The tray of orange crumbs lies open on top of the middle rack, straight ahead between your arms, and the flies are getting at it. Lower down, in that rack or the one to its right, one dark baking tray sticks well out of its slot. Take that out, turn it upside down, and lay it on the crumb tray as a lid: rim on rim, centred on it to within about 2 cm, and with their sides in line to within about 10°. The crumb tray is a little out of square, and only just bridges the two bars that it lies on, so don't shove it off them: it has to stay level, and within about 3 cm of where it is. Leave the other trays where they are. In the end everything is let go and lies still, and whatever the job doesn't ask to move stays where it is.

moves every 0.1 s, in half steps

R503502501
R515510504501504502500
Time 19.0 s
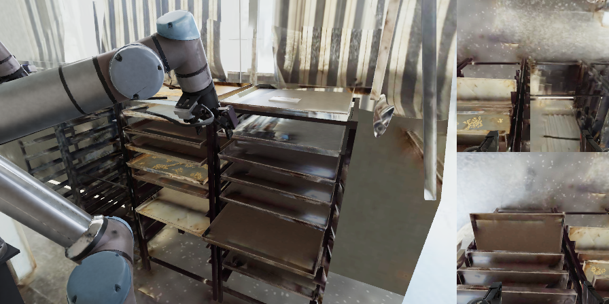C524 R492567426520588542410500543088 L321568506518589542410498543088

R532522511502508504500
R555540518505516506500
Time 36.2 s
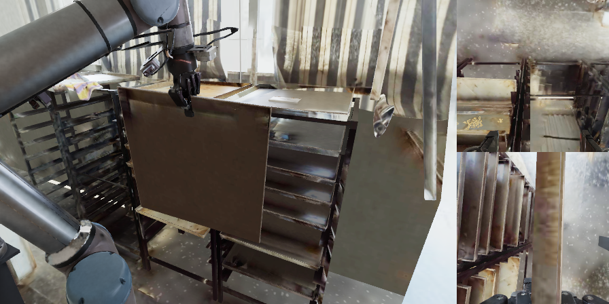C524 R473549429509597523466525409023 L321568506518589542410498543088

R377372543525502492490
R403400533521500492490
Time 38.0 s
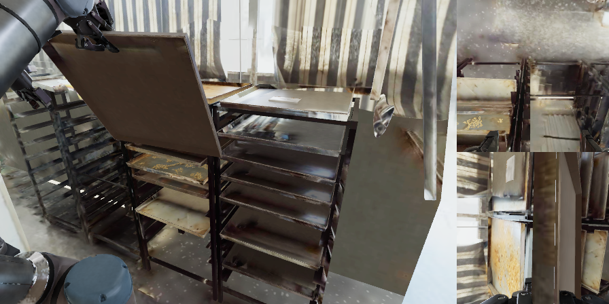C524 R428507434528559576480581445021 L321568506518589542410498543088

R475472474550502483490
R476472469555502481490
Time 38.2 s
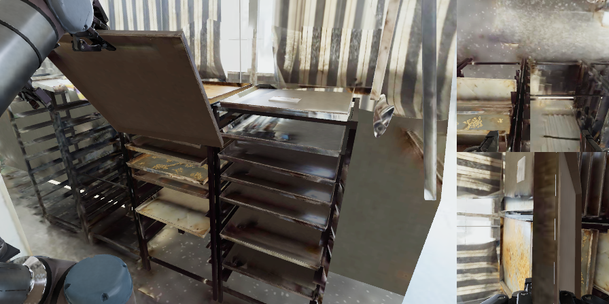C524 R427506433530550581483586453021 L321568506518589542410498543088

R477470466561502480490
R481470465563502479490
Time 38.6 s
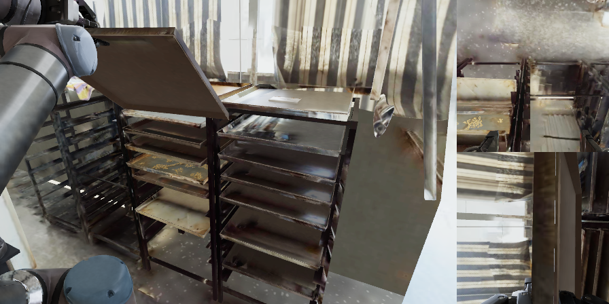C524 R424502430534525591492597476021 L321568506518589542410498543088

R484470461564500481490
R487478468549500486490
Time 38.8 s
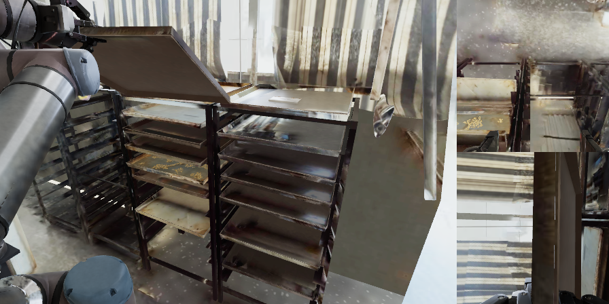C524 R423500427535511593497599489021 L321568506518589542410498543088

R493486477533502491490
R496494486518502496490
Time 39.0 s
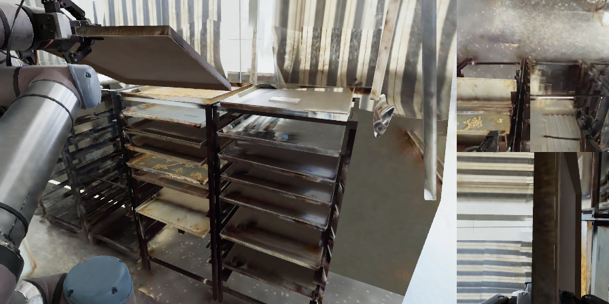C524 R423499426535504594499600496021 L321568506518589542410498543088

R498498492511500499490
hold
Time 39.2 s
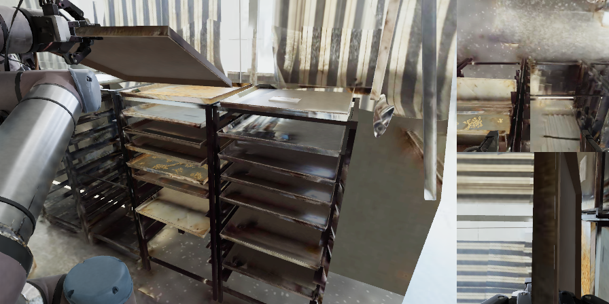C524 R422499425535501594500600499021 L321568506518589542410498543088

hold
hold
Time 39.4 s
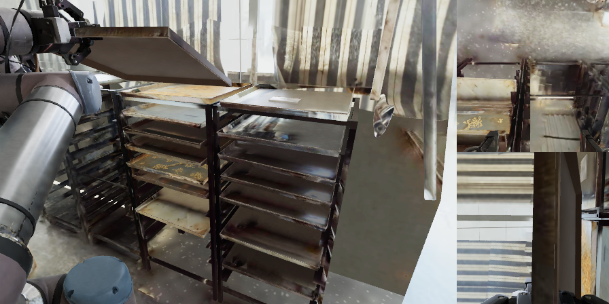C524 R422499425535500594500600500021 L321568506518589542410498543088

hold
hold
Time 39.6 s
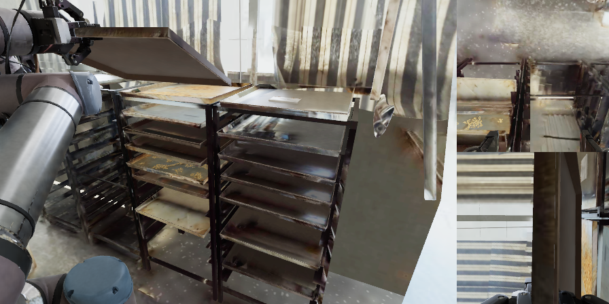C524 R422499425535499594500600501021 L321568506518589542410498543088

hold
hold
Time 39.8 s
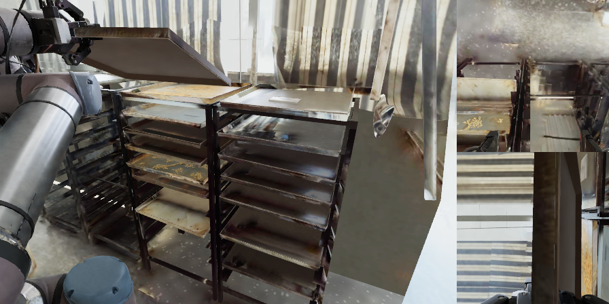C524 R422499425535499594500600501021 L321568506518589542410498543088

hold
R499498507
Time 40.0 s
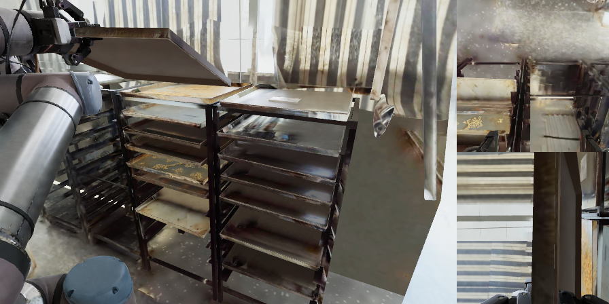C524 R422499425535499594500600501021 L321568506518589542410498543088

R496494524
R492486553504502498490
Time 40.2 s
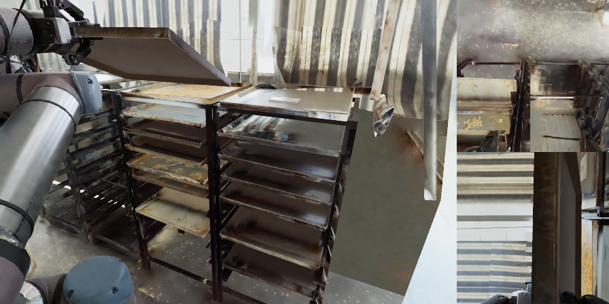C524 R422499425535499594500600501021 L321568506518589542410498543088

R488480587505502497490
R486476624510502498490
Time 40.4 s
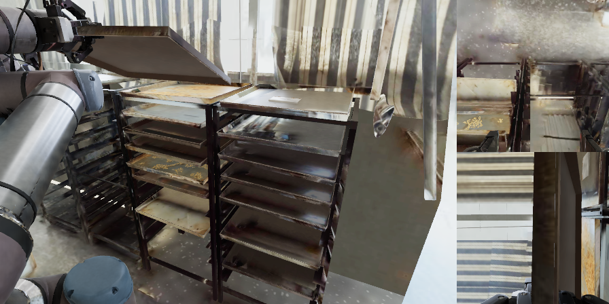C524 R422498430535498594500600502021 L321568506518589542410498543088

R485476660514504496490
R485484693515504495490
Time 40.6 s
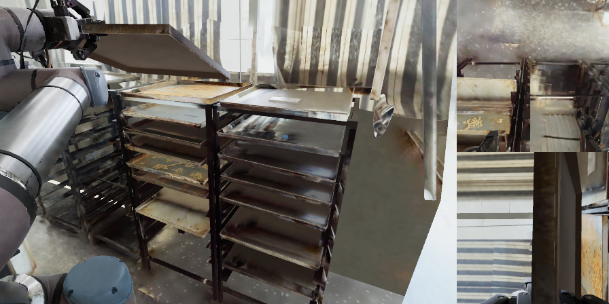C524 R421496437536497593500600503021 L321568506518589542410498543088

R489496720519504493490
R495514741521504492490
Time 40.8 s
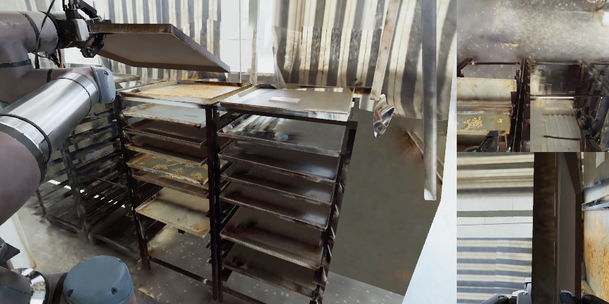C524 R420495449536493593501600507021 L321568506518589542410498543088

R502538756523504492490
R505536697517504494490
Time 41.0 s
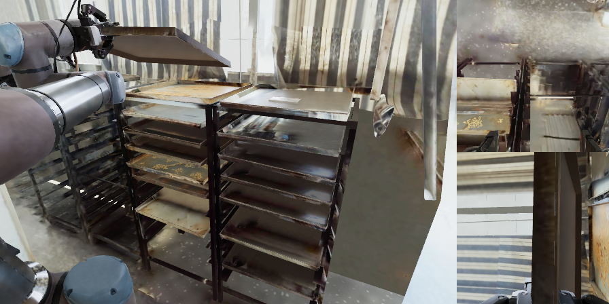C524 R420496464537489592503599511021 L321568506518589542410498543088

R511558701517504494490
R520580701518506491490
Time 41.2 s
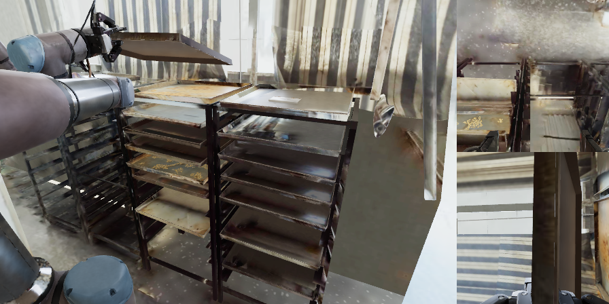C524 R420500479538484591505599516021 L321568506518589542410498543088

R529606714520506491490
R538632716522506490490
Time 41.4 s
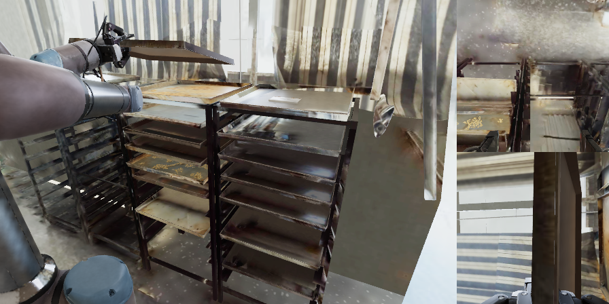C524 R422505492539480590507598519021 L321568506518589542410498543088

R531610664516506492490
R537624653515506490490
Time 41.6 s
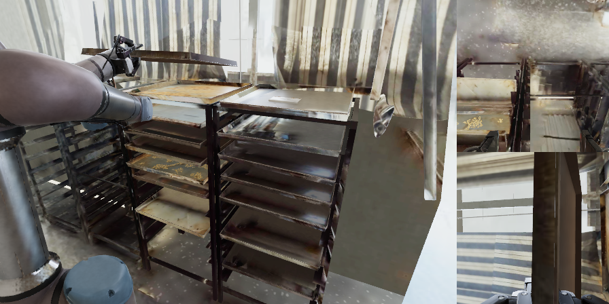C524 R424513504539475589509597523021 L321568506518589542410498543088

R541634638515506490490
R544646630515506490490
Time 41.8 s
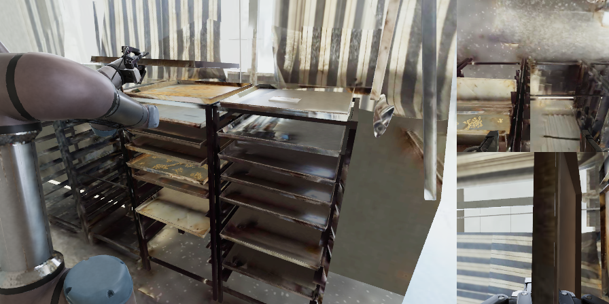C524 R426520512540472587511596526021 L321568506518589542410498543088

R545652618515506490490
R542644598514504491490
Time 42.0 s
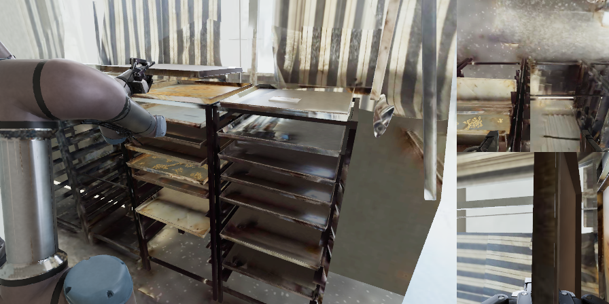C524 R429529520540469586513595529021 L321568506518589542410498543088

R536626576512504492490
R527596552508502494490
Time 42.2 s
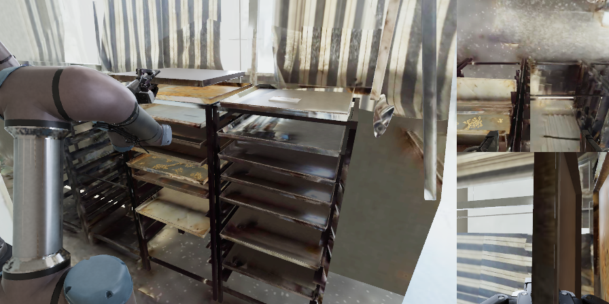C524 R431537525541466585515594531021 L321568506518589542410498543088

R517562532506502495490
R510536517
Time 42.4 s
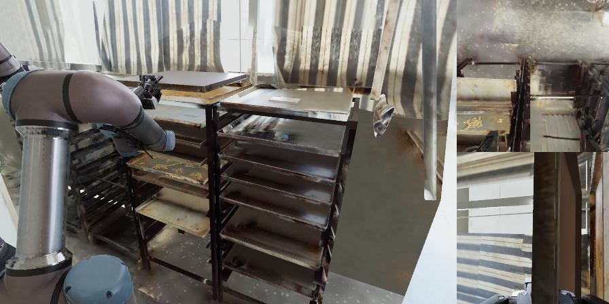C524 R433542527541464584516593532021 L321568506518589542410498543088

R504518509
R502510504
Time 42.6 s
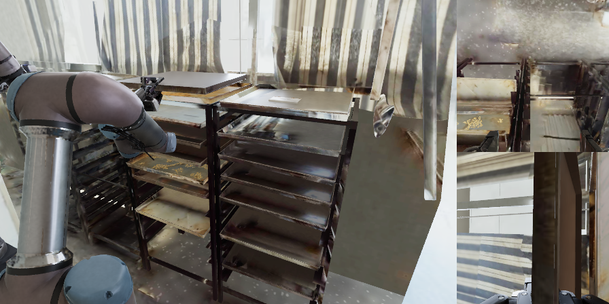C524 R433543528541463584516593533021 L321568506518589542410498543088

R501504502
hold
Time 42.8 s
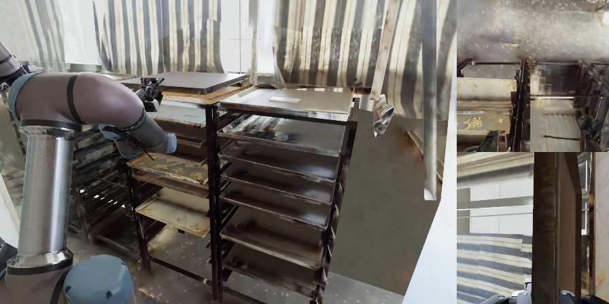C524 R433543528541463584517593533021 L321568506518589542410498543088

hold
hold
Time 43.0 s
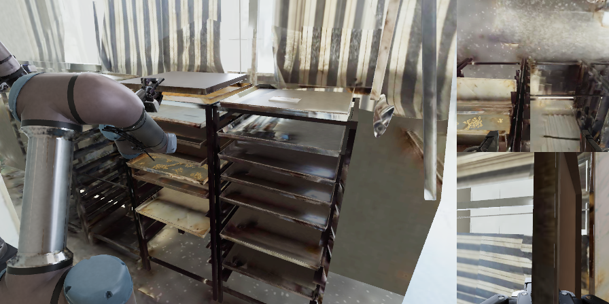C524 R433544528540463584517593533021 L321568506518589542410498543088

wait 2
R496510495
R494522492501498502490
R490532487
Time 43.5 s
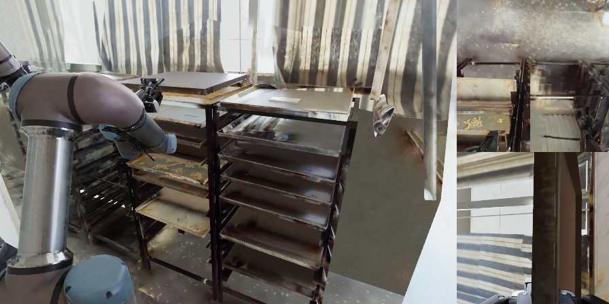C524 R433544528540463584517593533021 L321568506518589542410498543088

R490534489
R490534489
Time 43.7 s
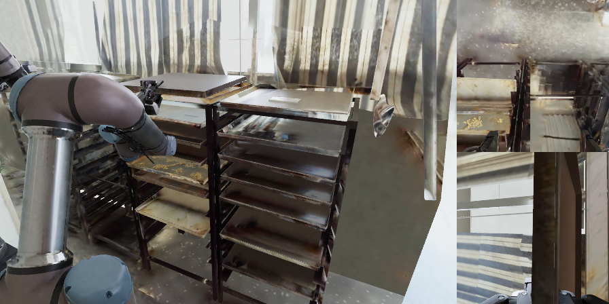C524 R432546527540463584516593534021 L321568506518589542410498543088

R490534489501498502490
R493526490501498502521
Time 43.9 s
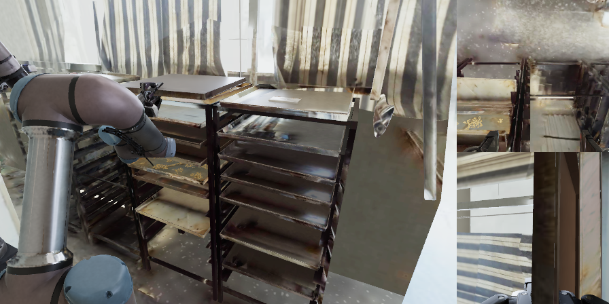C524 R432548526540463584516593534021 L321568506518589542410498543088

R495518494501498502521
R496512497500498500521
